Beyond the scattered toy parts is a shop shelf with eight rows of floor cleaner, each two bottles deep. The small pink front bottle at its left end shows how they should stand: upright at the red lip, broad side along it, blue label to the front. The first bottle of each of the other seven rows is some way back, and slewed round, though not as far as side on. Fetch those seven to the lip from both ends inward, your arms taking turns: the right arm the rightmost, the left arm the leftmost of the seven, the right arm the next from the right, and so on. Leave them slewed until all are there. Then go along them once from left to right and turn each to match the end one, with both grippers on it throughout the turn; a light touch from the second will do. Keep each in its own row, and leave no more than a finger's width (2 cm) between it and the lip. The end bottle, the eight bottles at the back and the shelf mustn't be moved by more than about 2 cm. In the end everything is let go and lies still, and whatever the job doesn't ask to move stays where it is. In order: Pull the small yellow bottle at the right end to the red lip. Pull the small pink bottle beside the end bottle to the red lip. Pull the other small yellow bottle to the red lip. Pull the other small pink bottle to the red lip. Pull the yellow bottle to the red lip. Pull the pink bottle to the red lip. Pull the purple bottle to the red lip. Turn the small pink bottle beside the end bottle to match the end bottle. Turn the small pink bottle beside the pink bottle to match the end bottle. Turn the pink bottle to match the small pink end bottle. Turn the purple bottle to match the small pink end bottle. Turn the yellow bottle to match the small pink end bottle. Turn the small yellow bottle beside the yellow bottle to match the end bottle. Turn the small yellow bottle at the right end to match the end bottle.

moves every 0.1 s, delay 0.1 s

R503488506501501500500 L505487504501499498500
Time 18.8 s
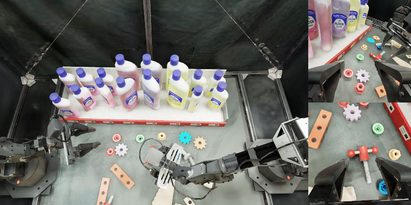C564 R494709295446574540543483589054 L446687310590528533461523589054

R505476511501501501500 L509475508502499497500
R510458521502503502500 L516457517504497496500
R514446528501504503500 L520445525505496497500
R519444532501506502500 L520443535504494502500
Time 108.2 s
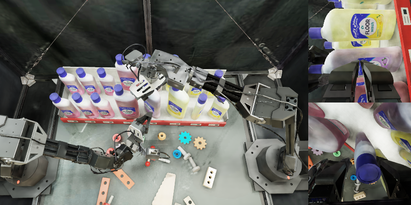C564 R492676347491599513575499567052 L494688334558513581508401511000

R502498500 L504499500
R502495500 L502499500
R502493500
R502492500 L501499499
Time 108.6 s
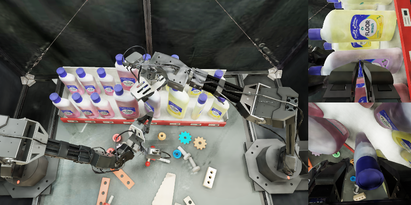C564 R492678347491599513574499567052 L495688334558513581508401511000

R502492501
R502492500
R501493500 L501498499
R501497500
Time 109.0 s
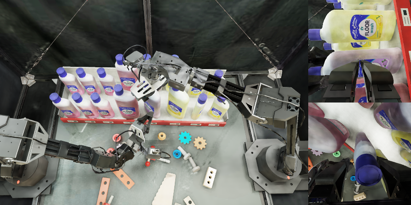C564 R492677347490599513575499567052 L495688334558513581508401511000

L500498499
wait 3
L501498499
hold
L501498500
L501498499
hold
R500500501500500499460
R500500501500500499460
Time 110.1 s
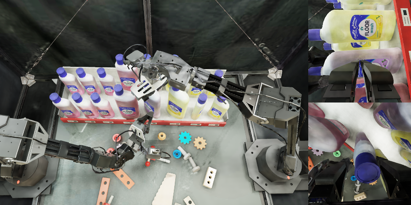C564 R492676347490599513575499566048 L495688334557514581509401511000

R499500500500500500460
R498499500500500500460
R499500500500500500460
L500500510
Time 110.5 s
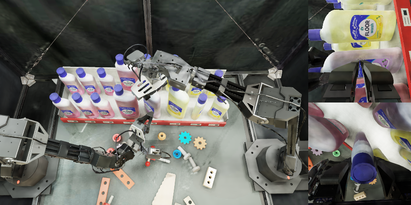C564 R493676347490599513575499566042 L495688334558514581508401511000

R498499501 L500499521
R498500501 L500499525
R498499501 L499499525
L499500515
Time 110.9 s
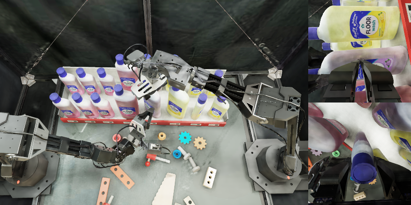C564 R493676348491599513576498566042 L496688338558514580509401510000

R498500497 L498500511
R497500494500495500490 L499500508
R496500494500492500490 L500500507
R496500492499486500490 L501500506
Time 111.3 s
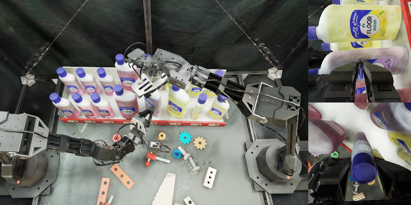C564 R493676349491599514575498566042 L496688340559514580509401510000

R496500490499481501490 L502501504
R496499489499479501490 L502503503
R496500488499479501490 L503503502
R497499486499479500490 L504504502
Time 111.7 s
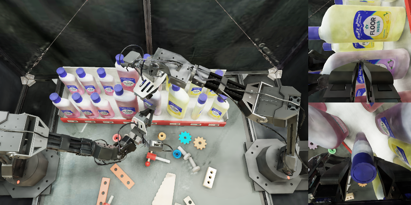C564 R492676349488598512559497581042 L497687340558513580507401511000

R498500485498479500490 L504506501
R499500484498479500490 L504506500
R499500484497479500490 L504507500
R499500484497478500490 L504507501
